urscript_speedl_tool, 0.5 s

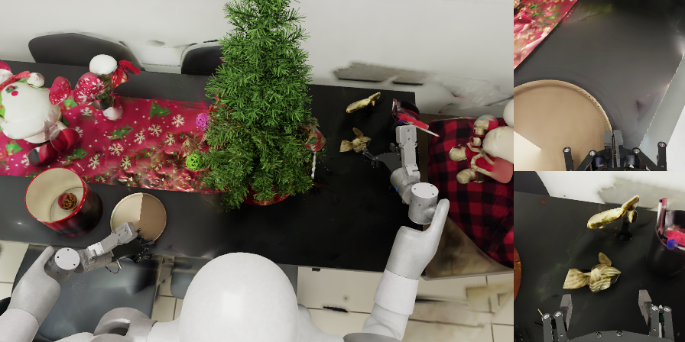R 366 1140 518, -16 57 80, 98 0 19, 71. L -288 1276 283, 66 64 38, 50 0 -87, 2. Camera 1299, 2 93 37, 100 -2 0

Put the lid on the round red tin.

speedl(in_tool([0.000, 0.000, 0.000, 0.00, 0.00, 0.00]), a=5) # right
rq_move(0) # right
speedl(in_tool([0.033, 0.000, -0.029, 0.00, 0.00, 0.00]), a=5) # left
rq_move(255) # left
